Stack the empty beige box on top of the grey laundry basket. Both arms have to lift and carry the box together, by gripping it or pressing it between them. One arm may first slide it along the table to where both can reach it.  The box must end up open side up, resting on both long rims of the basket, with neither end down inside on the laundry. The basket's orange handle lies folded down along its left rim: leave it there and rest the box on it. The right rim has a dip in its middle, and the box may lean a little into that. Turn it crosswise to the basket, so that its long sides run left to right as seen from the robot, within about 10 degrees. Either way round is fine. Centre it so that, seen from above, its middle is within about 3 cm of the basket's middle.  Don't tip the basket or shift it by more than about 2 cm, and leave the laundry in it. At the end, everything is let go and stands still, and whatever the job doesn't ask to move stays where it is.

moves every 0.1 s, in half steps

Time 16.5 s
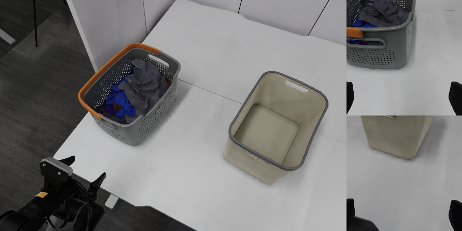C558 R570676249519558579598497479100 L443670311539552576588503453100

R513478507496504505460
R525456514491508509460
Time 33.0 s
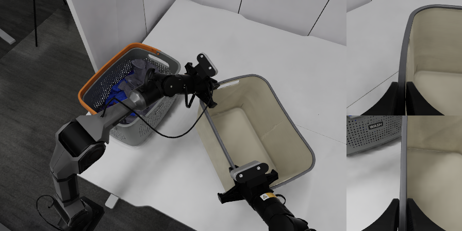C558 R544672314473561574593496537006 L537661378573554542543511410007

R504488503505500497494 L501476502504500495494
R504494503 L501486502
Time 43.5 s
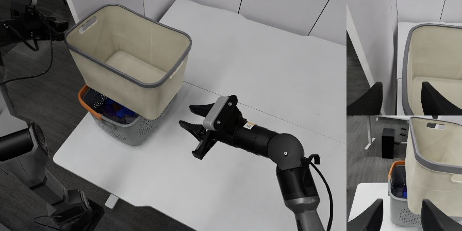C558 R507627331424537553555493583039 L418620403541544580589501454039

L468458444528502490500
L475470457523500492500
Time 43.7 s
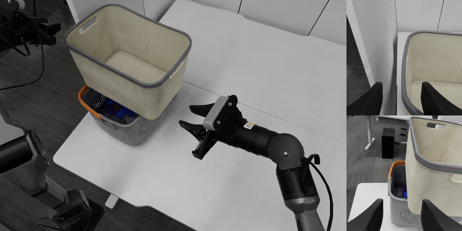C558 R507627331424537553555493583039 L415617397543537582588501453039

L478478466517500493500
L484486474513500495500
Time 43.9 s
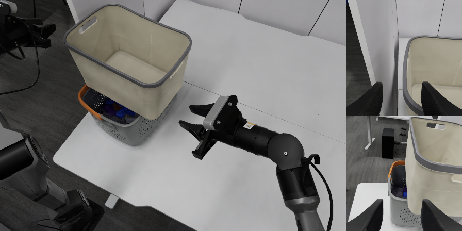C558 R507627331424537553555493583039 L413615395543533584589502454039

L487490480510500497500
L492496481508502498500
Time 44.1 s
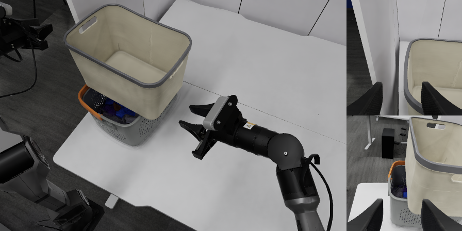C558 R507627331424537553555493583039 L412614393543530585589502454039

L493496483506502499500
L493498483505502497500
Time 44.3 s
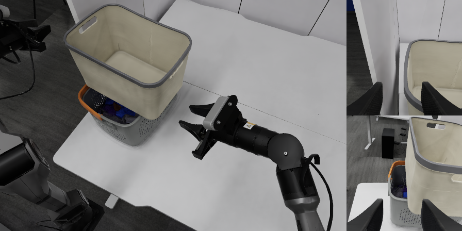C558 R507627331424537553555493583039 L412614391543528586589502454039

L494498485505502497500
L493498486505502497500
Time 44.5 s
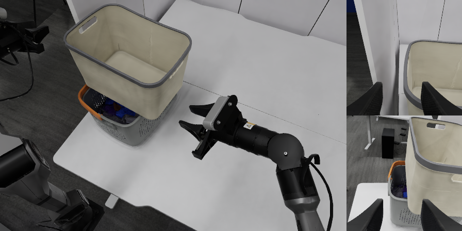C558 R507627331424537553555493583039 L411614390543527586589502454039

L494498489
L498500492
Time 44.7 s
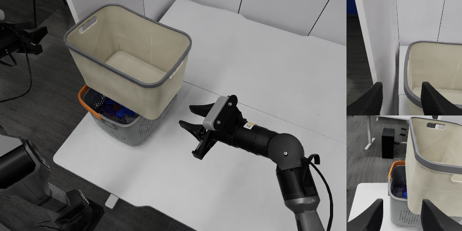C558 R507627331424537553555493583039 L410613389544526586589502454039

hold
hold
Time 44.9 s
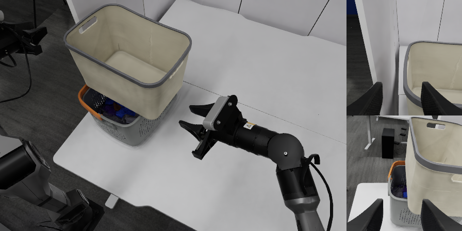C558 R507627331424537553555493583039 L410613389544526586589502454039

hold
hold
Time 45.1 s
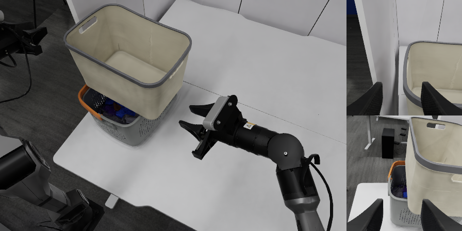C558 R507627331424537553555493583039 L411613389544526586589502454039

hold
hold
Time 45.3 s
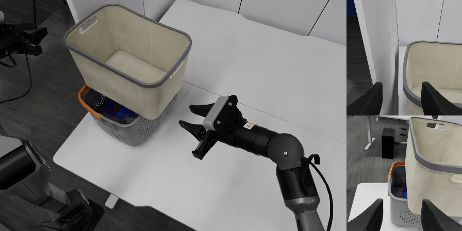C558 R507627331424537553555493583039 L411613389544526586589502454039

hold
hold
